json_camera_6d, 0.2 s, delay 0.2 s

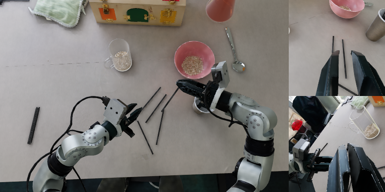R 96 -33 675, -88 -38 30, 45 -39 80, 2. L -23 35 757, 65 -50 58, 75 54 -37, 16. Camera 860, -1 -23 -97
{"right": {"position": [0.096, -0.033, 0.675], "rotation": [0.186, -0.838, -0.513, 0.446, -0.394, 0.804], "gripper": 0.002}, "left": {"position": [-0.023, 0.035, 0.757], "rotation": [0.129, -0.676, -0.726, 0.753, 0.543, -0.372], "gripper": 0.016}}

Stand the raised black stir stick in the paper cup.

{"right": {"position": [0.155, -0.034, 0.669], "rotation": [0.137, -0.728, -0.672, 0.593, -0.483, 0.644], "gripper": 0.000}, "left": {"position": [-0.012, 0.028, 0.801], "rotation": [0.244, -0.690, -0.681, 0.767, 0.567, -0.300], "gripper": 0.017}}
